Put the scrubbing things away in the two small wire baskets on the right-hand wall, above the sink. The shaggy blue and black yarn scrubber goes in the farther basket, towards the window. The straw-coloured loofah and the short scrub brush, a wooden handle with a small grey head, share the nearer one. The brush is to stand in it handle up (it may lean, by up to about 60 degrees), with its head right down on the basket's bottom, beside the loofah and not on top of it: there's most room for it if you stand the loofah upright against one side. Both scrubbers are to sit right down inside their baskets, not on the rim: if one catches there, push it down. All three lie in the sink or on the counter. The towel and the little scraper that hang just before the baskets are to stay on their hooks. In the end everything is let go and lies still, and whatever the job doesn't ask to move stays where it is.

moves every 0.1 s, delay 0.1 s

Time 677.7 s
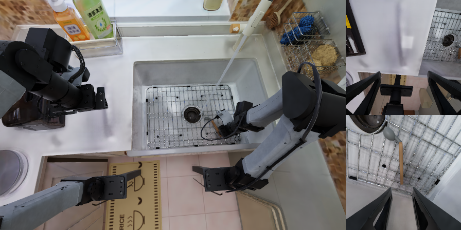C571 R575687289498600508590499544043 L439610293498600507599500517096

R498536501
R499526506
R499518507
R499511507
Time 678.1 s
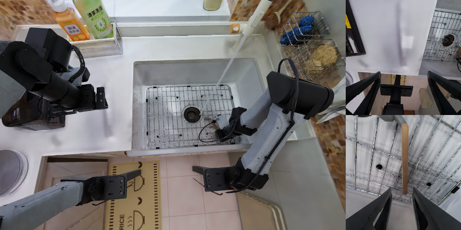C571 R575698287496600506590501545043 L439610293498600507599500517096

R499508507
R499505506502499501492
R499503506502499501492
R499502505501499501484
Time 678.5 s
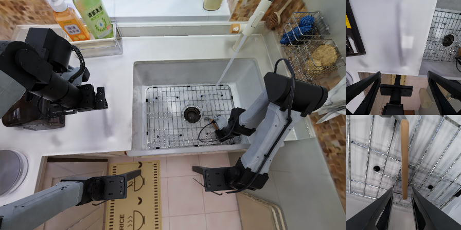C571 R575700287496600506590500545037 L439610293498600507599500517096

R499502505501500502484
R499502505501500501484
R499502505501499501486
R499502505501499501489
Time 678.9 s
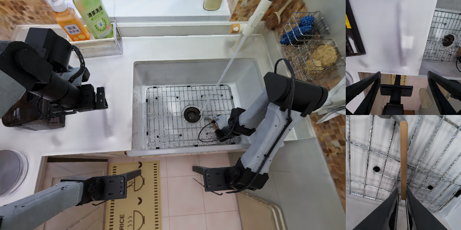C571 R575700287497600507590500545013 L439610293498600507599500517096

R499502504501499501492
R499495504501500501493
R499488504501500501495
R500473505501500501495
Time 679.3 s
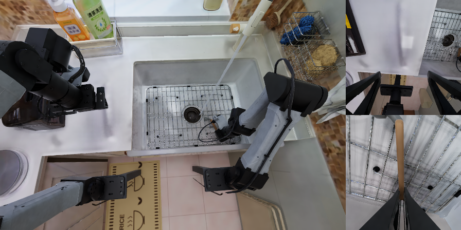C571 R575700287496600506590501545008 L439610293498600507599500517096

R501460510503500501492
R502460513505499500492
R501466513505499500492
R500485508504499501492
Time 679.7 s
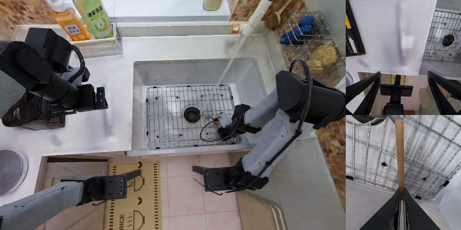C571 R575689287496600505590501545008 L439610293498600507599500517096

R500500507503500501492
R499504504
R498504501
R498502502
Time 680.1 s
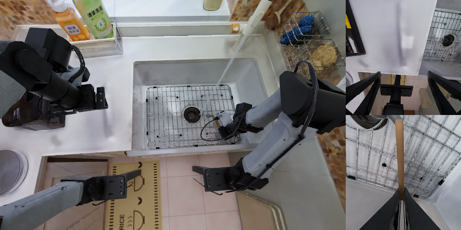C571 R575688288497600507590500545008 L439610293498600507599500517096

R498501502
R498501502
R498501502
R498501502
R498501502
R498501502
R499501502
R500500502
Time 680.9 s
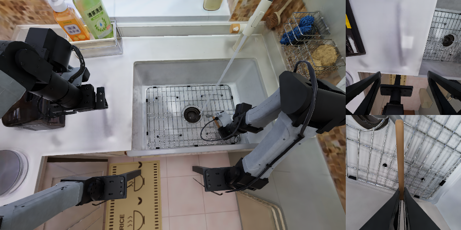C571 R575688288495600507589501545008 L439610293498600507599500517096

R500500503
R501500503
R501490506
R500481509
R501458519
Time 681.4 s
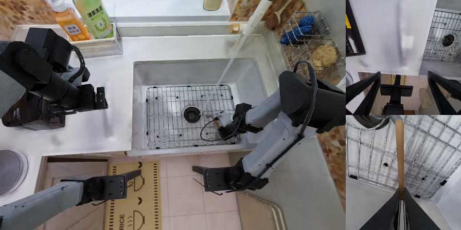C571 R574688287494600504589503545008 L439610293498600507599500517096

R503440532506500498492
R505427542509500497492
R504424543509500498492
R507420539508495490492
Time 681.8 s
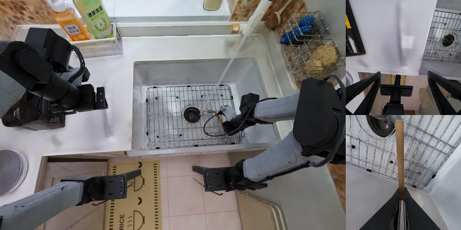C571 R574670290494600502589505545008 L439610293498600507599500517096

R509417537509490482492
R515412533509485471492
R522409529508482463492
R527406526506480458492
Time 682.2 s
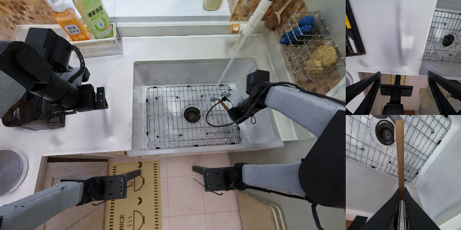C571 R574645299507600505582492556008 L439610293498600507599500517097

R530402525505480455492
R532398524504481454492
R533395523503482453492
R536393521501485452492
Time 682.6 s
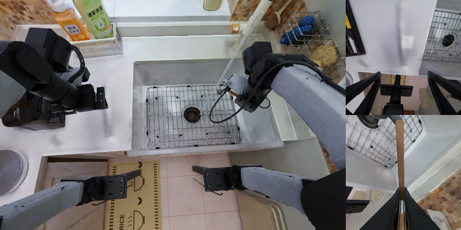C571 R579617304542590509558465573008 L439610293498600507599500517097

R537391519500487452492
R541393519497490452492
R543396517495493452492
R544398515493496453492
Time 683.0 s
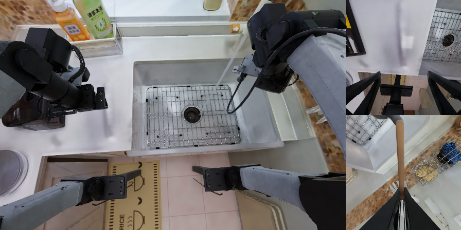C571 R588587311573566516529449581008 L439610293498600507599500517097

R545398511491499454492
R543411507490502459492
R540424503489504464492
R542441506485509473492
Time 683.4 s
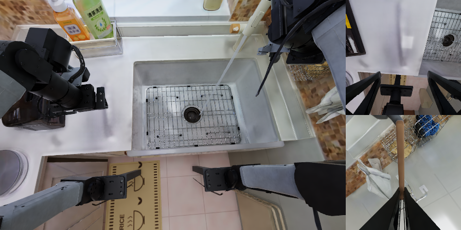C571 R599563318592536519506443582008 L439610293498600507599500517097

R548451508480514480492
R549470513483515486492
R546486514485513489492
R533504506490509491492
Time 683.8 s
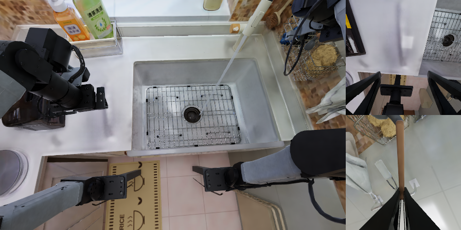C571 R614553325597522505506453588008 L439610293498600507599500517097

R523515498492507492492
R510527488492506493492
R503529480494505493492
R499519475500506493492
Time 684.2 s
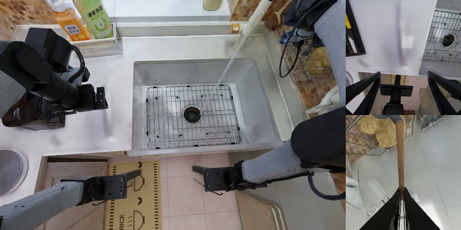C571 R622565330598518501508456590008 L439610293498600507599500517097

R498510473501506493492
R498504476504506493492
R497503478505506493492
R497500479504505493492
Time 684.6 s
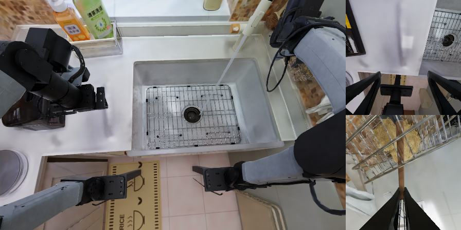C571 R621576327599516499508456589008 L439610293498600507599500517097

R497498481504505494492
R497498483500504496492
R498499486499504496492
R498499488499503497492
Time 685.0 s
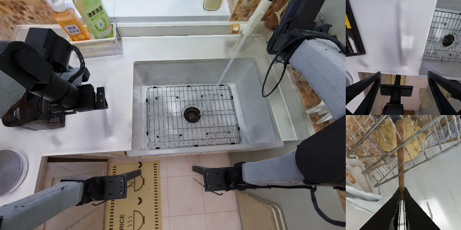C571 R621577324599512498508450586008 L439610293498600507599500517097

R499498490497503498492
R499498491497502498492
R499497492497502498492
R498498492496502498492
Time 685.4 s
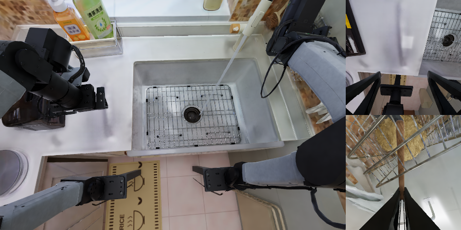C571 R621577323599511497509448585008 L439610293498600507599500517097

R498498492496502499492
R499498492496502499492
R499497493497502498492
R499497494497502498492
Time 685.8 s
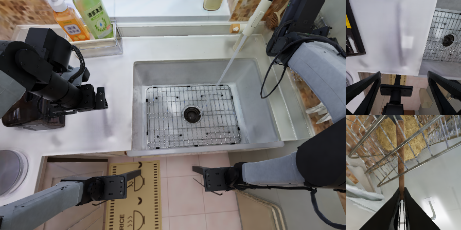C571 R621577323599511497509448585008 L439610293498600507599500517097

R499498493496502499492
R499498493496502499492
R499497494497502498492
R499497495497501499492
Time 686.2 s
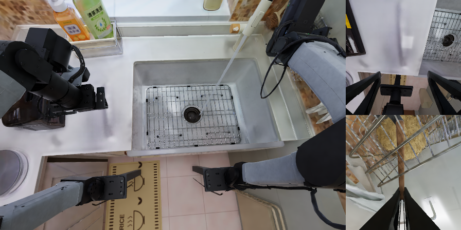C571 R621577322599511496509448585008 L439610293498600507599500517097

R499498494496501499492
R499498494496501499492
R499498494496501499492
R499498494496501499492
R498498494496501499492
R498500494496501499492
R498502493496501499492
R498502493496501499540
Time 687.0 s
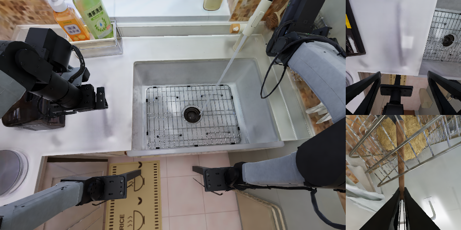C571 R621577322599511496509448585008 L439610293498600507599500517097

R498502493496501499540
R498499494497501499529
R498496495498502498506
R498495495
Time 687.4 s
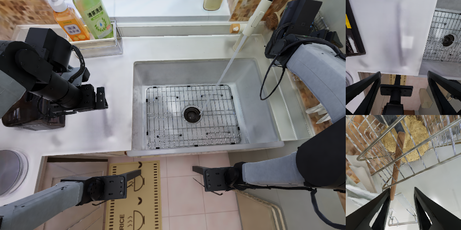C571 R621579322599512496509450586050 L439610293498600507599500517097

R498495495
R498495495
R498494496
R498494496
R498494496
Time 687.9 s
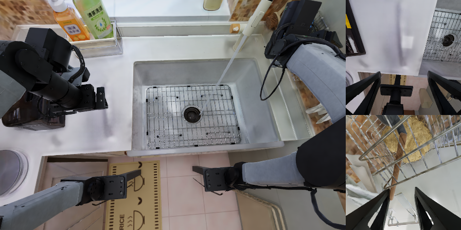C571 R621579322599512496509451587051 L439610293498600507599500517097

R494494495500500498500
R489494494500498499500
R480494491499493501500
R473492488499490502500
R468491485500487503506
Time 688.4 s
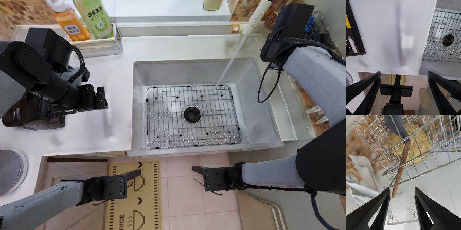C571 R617580321599513500506454589051 L439610293498600507599500517097

R466493485499486504506
R470498486498487504505
R475499488499489504500
R483500490500492503500
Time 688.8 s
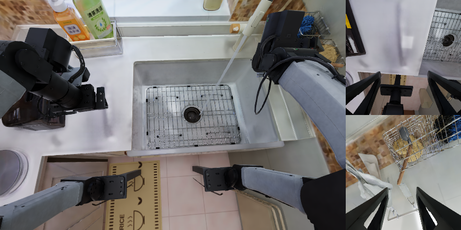C571 R607579317597518515494457590058 L439610293498600507599500517097

R488499492502495502500
R493498494502497501500
R496497495
R498496495
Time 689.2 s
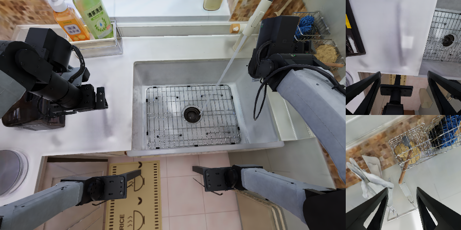C571 R603580316596521520490458590059 L439610293498600507599500517097

R498495495
R498494495
R498494495
R498494495
R498494495
R498494495
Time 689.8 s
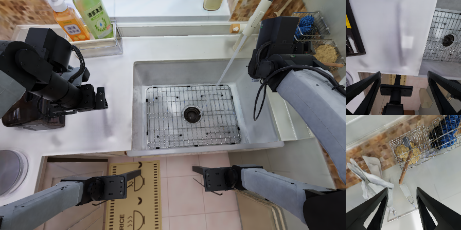C571 R603581316596521521490458590059 L439610293498600507599500517097

R499495495
R500498496
R500500498
hold
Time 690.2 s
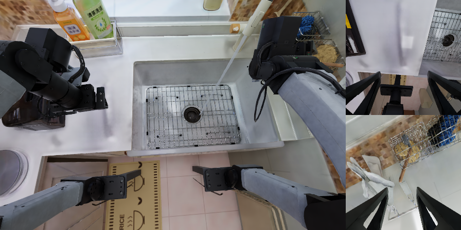C571 R603579315595521521489457589059 L439610293498600507599500517097

hold
hold
hold
hold
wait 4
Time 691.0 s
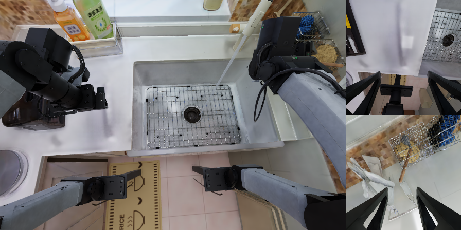C571 R603579315596520521489456589059 L439610293498600507599500517097

hold
hold
hold
hold
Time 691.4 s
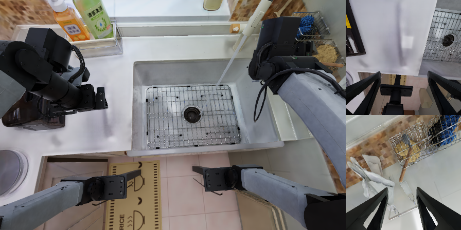C571 R603579315596520521490456589059 L439610293498600507599500517097

done
